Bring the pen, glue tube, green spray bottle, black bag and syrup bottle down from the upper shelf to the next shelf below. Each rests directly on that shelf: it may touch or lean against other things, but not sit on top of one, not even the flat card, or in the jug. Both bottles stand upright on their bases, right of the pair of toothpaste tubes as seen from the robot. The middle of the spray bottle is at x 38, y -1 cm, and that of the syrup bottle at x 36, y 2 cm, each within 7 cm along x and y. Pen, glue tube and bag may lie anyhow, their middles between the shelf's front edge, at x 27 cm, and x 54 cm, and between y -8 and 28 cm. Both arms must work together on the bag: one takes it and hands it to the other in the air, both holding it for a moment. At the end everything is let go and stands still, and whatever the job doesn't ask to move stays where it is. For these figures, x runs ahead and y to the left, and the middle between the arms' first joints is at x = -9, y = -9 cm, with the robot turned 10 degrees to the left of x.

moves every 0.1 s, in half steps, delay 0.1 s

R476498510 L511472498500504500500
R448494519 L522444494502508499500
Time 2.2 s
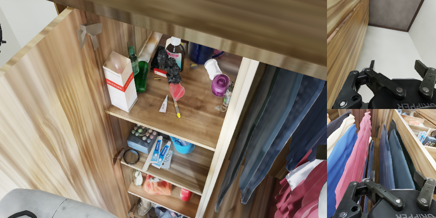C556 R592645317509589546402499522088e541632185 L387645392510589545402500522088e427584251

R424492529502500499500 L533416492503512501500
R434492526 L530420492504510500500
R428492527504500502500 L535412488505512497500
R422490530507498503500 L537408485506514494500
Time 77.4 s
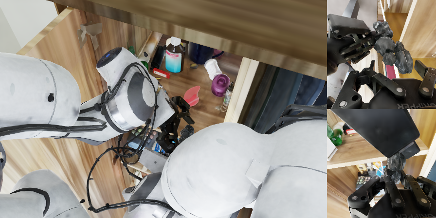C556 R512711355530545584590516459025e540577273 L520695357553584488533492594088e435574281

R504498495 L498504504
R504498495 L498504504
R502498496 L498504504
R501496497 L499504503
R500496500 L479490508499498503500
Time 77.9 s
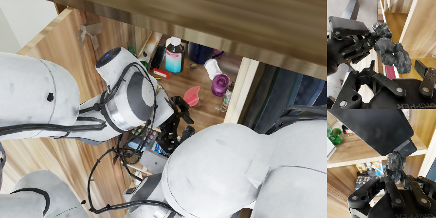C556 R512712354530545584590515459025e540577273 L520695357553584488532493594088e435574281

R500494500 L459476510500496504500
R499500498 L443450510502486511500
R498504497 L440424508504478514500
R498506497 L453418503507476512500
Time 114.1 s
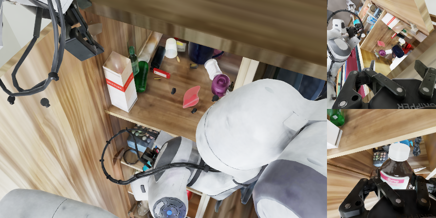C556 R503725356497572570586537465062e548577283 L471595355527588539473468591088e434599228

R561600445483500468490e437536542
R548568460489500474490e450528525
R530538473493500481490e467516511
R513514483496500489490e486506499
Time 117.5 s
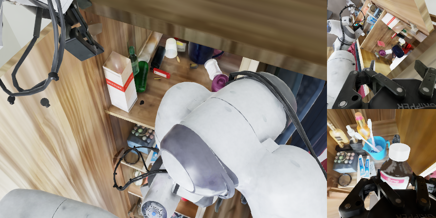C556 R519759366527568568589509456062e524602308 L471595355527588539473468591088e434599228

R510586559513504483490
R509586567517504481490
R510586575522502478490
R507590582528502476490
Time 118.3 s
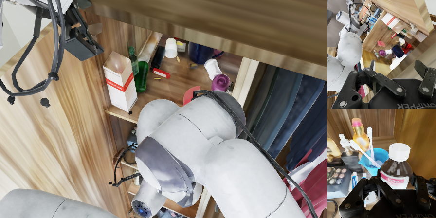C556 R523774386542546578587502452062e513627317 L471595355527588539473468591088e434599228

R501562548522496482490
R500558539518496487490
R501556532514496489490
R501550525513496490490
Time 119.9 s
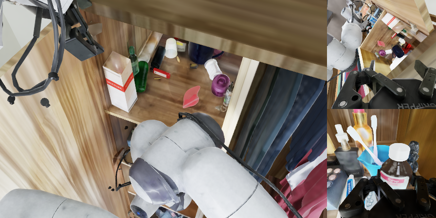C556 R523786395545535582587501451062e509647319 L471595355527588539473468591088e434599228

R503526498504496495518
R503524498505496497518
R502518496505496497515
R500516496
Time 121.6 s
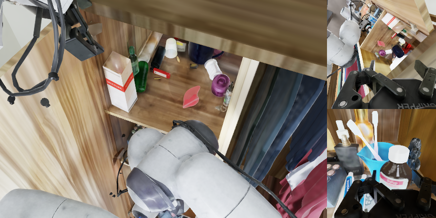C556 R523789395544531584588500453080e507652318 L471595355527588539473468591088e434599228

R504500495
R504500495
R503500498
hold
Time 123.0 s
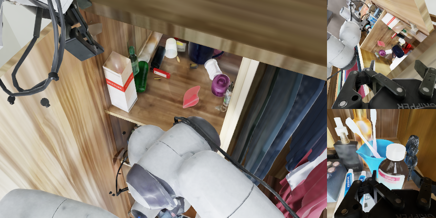C556 R522789392544538582588501452080e507648318 L471595355527588539473468591088e434599228

R484472465482498509500
R484472465481498507500
R486472464479496508500
R482468457475496508500
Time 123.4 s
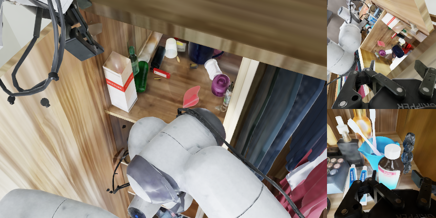C556 R519785385542548577587501451080e509638318 L471595355527588539473468591088e434599228

R480464451469496511500
R475452443463494513500
R473442439457494514500
R478422424454496513500
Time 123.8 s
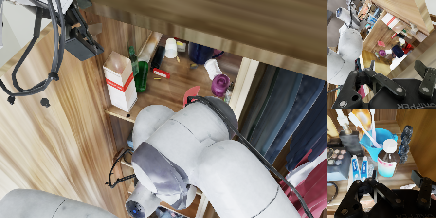C556 R515782377538562569588500452080e513627318 L471595355527588539473468591088e434599228

R486408413454498513500
R496396400458502511494
R503390391463504508494
R510386387467504508491
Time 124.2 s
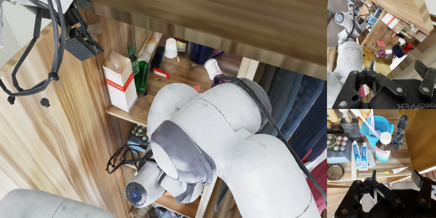C556 R512769363531581549588495452075e524608314 L471595355527588539473468591088e434599228

R511386386471504506500
R515388389474506506492
R517386392474506506495
R518386394475506508492
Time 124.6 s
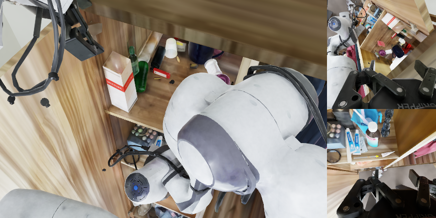C556 R512754344529589534586491450067e534591303 L471595355527588539473468591088e434599228

R517384396476504507500
R517384396477504509492
R516382397479504508495
R511412433488502507500
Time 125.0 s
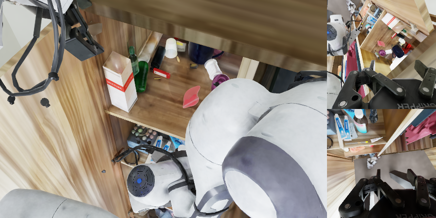C556 R514739327527595518584486448059e545579287 L471595355527588539473468591088e434599228

R508442470496498505500
R507470496
R499490505
R492498510
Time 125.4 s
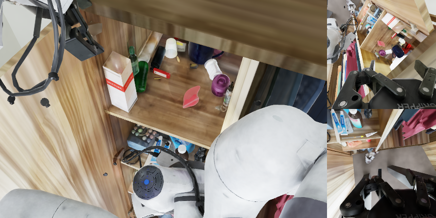C556 R517732321525595518585487449058e551574274 L471595355527588539473468591088e434599228

R487498513
R487498513
R486498511
R489500509
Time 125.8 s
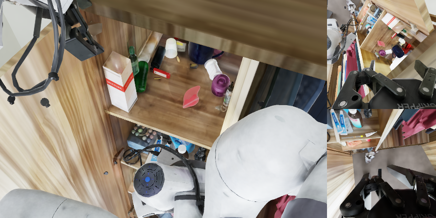C556 R516732323524595517585487449058e551574273 L471595355527588539473468591088e434599228

R493502504
R497504499
R501506497
R501506497
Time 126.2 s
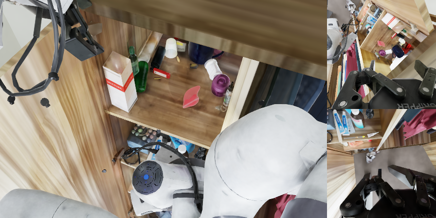C556 R515731323524596517585488449058e551574274 L471595355527588539473468591088e434599228

R501504497
hold
hold
hold
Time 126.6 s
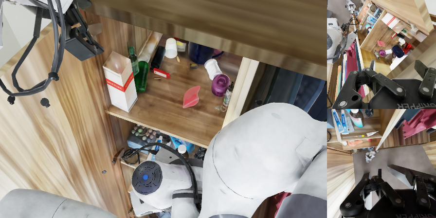C556 R515732323524596517585487449058e551574275 L471595355527588539473468591088e434599228

R499496503503504501500e501500497
R492492510505510504500e503498493
R482482520508520509500e506498490
R468472533510532517500e509496483
R458458546513544522500e511494475
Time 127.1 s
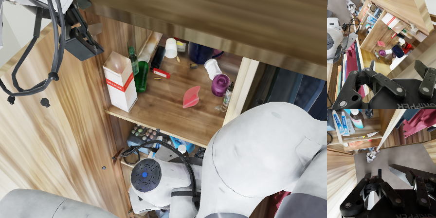C556 R514731324523596516583489445058e551574275 L471595355527588539473468591088e434599228

R448444561517556529500e513492467
R445428575522564533500e515490454
R443412588525574538500e515490442
R445396600528582544500e511490433
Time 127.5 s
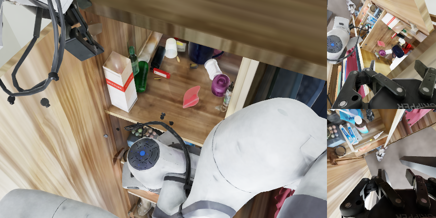C556 R505725333514598516564503423058e551574273 L471595355527588539473468591088e434599228

R449384610529588545500e504492425
R456374617530594547500e495494421
R460368621531598549500e485498420
R468364626531602552500e474502420
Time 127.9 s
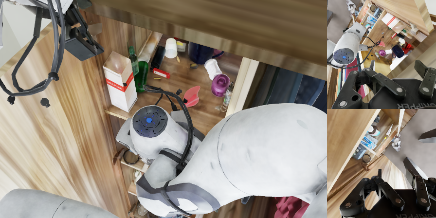C556 R494708351498597525513525404058e551573266 L471595355527588539473468591088e434599228

R478364627530604554500e461506423
R489366625530604554500e448512428
R499372624527604554500e437516433
R508380619526604555500e426522442
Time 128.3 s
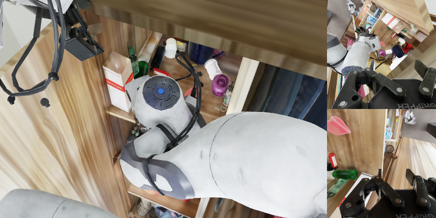C556 R489692368487592538461530413058e547574260 L471595355527588539473468591088e434599228

R515392615523604554500e416528450
R523408609523602554500e408534459
R532426604520600553500e402540472
R540446599519598552500e397546484
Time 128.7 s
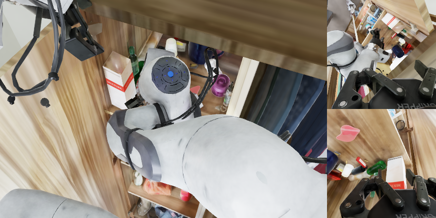C556 R489677386483582554412512453058e536577257 L471595355527588539473468591088e434599228

R549466594516596551500e395550495
R555484588514592547500e396554506
R561500583513588546500e397558515
R564516576513584541500e402560523
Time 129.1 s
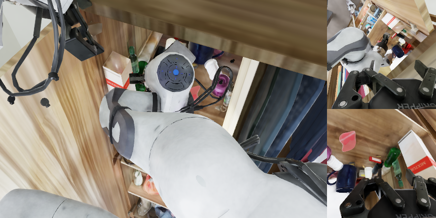C556 R494676397486577562401488493058e527581259 L471595355527588539473468591088e434599228

R567528570511580538500e406562530
R568536564512576535500e414562535
R567540558509570532500e420562538
R564542553509564527500e429560537
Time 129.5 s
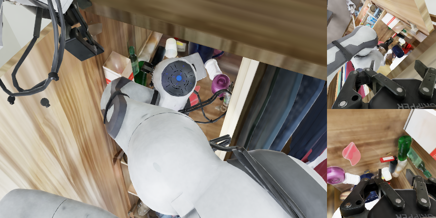C556 R503683404493575566411465530058e518586265 L471595355527588539473468591088e434599228

R559538544509556523500e437556535
R551532539510548517500e446550530
R543522533511538510500e453544523
R532508530510526506500e462538514
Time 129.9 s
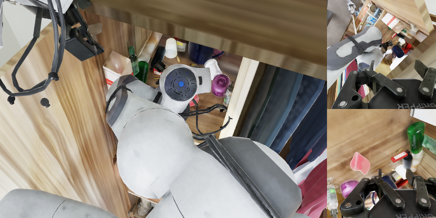C556 R510692408501575566429453554058e513591272 L471595355527588539473468591088e434599228

R523496526510518501500e467532503
R514486524510512497500
R511484522510508494500
R511484519510506494500e476522495
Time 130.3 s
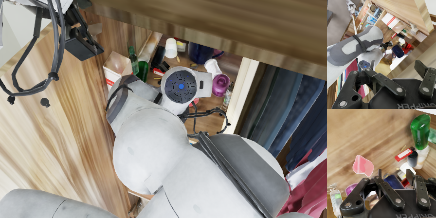C556 R512694409502575566434451557058e511593273 L471595355527588539473468591088e434599228

R511484519510506494500
R512486516508504493500
R510490513506504494500
R510494508504502495500
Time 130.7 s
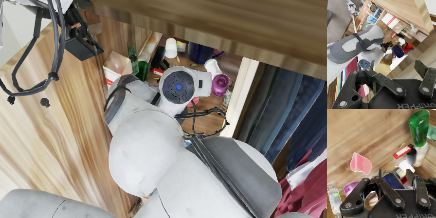C556 R512692411504573568434451557058e510594273 L471595355527588539473468591088e434599228

R504498502
hold
R498498497
R497498495
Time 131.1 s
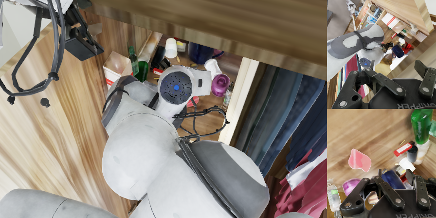C556 R514692412506572569433451556058e507597273 L471595355527588539473468591088e434599228

R497498495
R497498495
R499498494
R500498496
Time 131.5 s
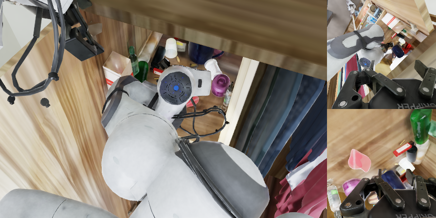C556 R513692412506571570433451556058e507597273 L471595355527588539473468591088e434599228

R500500496
R501502495
R501502495
R500502496
R500502496
R500502496
R500502496
hold
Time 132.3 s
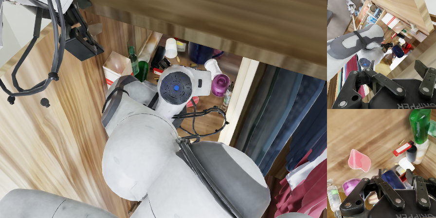C556 R513691412506572570434451556058e508596272 L471595355527588539473468591088e434599228

hold
hold
hold
hold
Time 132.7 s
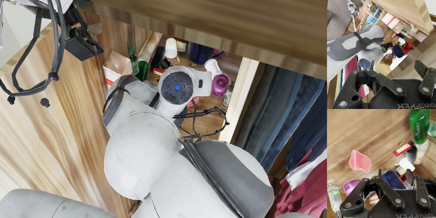C556 R513692411505572569434450557058e508596272 L471595355527588539473468591088e434599228

hold
hold
hold
hold
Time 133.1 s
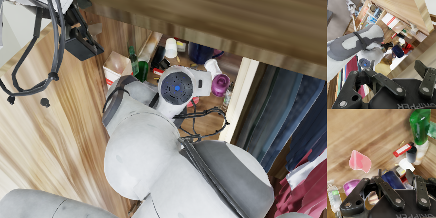C556 R513692411505572569434451556058e509595273 L471595355527588539473468591088e434599228

R487502505492486502500
R473504509483474503500
R461506512475462508500
R453502519469456511500
R450498525469452511500
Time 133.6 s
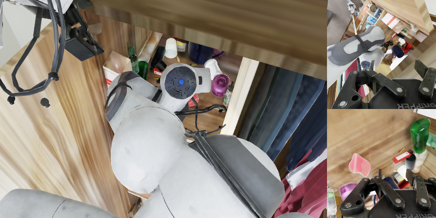C556 R508694411496578562425456550058e512592275 L471595355527588539473468591088e434599228

R445496526471452510500
R440500524474452506500
R433508524475452505500
R427516522478452502500
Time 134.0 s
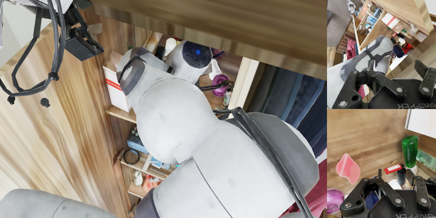C556 R500694412478586547417458537058e519589281 L471595355527588539473468591088e434599228

R432522522481454500500
R450520521486464497500
R461522521488470496500
R468524521490476492500
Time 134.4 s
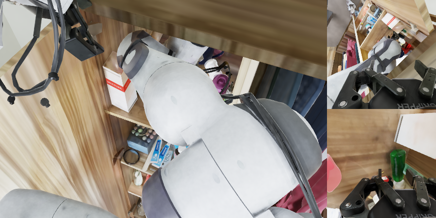C556 R490695413466588534412458521058e520590286 L471595355527588539473468591088e434599228

R473528521490478492500
R481528523492484491500
R486530523492486491500
R490528522494488490500
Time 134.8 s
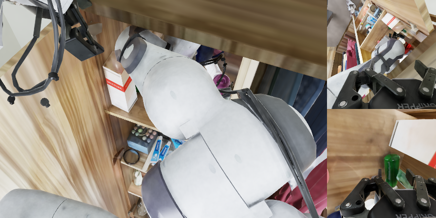C556 R486696413463588529410458514058e520591288 L471595355527588539473468591088e434599228

R490528522494488490500
R489526521492488491500
R489526521492488491500
R493524520493490492500
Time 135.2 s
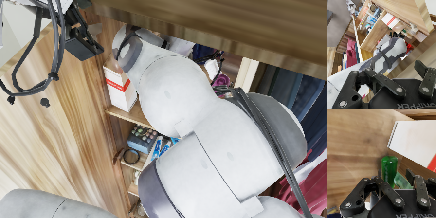C556 R483697414462589525409459509058e519593290 L471595355527588539473468591088e434599228

R501522521495494491500
R506522518495496491500
R507520516495498491500
R506520515495498491500
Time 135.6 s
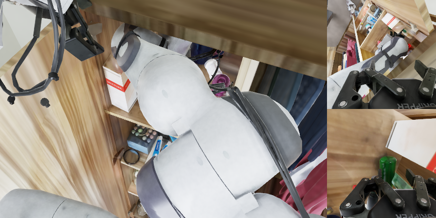C556 R482698414462590524409459508058e518594292 L471595355527588539473468591088e434599228

R508520514496498493500
R506518515496500493500
R504514511
R501508506
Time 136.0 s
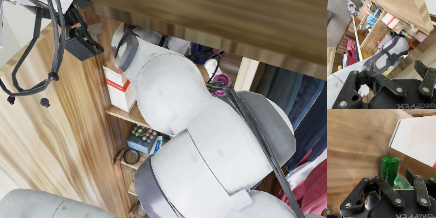C556 R483700416464591522408462507058e517596293 L471595355527588539473468591088e434599228

hold
R497496499
R498492497
R500492496
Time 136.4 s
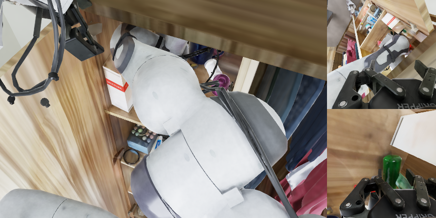C556 R483701417466591521407464508058e516597294 L471595355527588539473468591088e434599228

R501494495
R501494495
R501494495
R501494495
R501494495
R501494495
R501496495
R501498495
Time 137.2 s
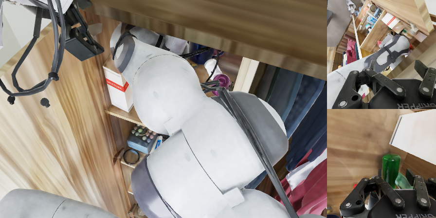C556 R483700417465591522407463508058e516597294 L471595355527588539473468591088e434599228

R501502495
R501502495
R501502495
hold
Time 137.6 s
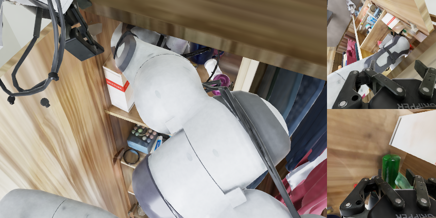C556 R483700416465591521408463508058e516597294 L471595355527588539473468591088e434599228

hold
hold
hold
hold
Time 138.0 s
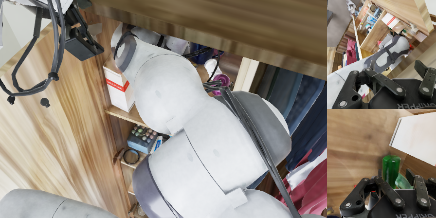C556 R483700416465591521408463508058e516596293 L471595355527588539473468591088e434599228

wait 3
R499508503
R497516502
R493522504
R491526508
R490528511
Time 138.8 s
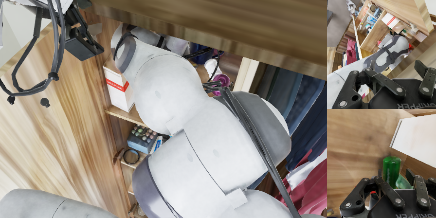C556 R483701415465592520408463508058e516596293 L471595355527588539473468591088e434599228

R490530515
R491532520
R491534524
R494530525
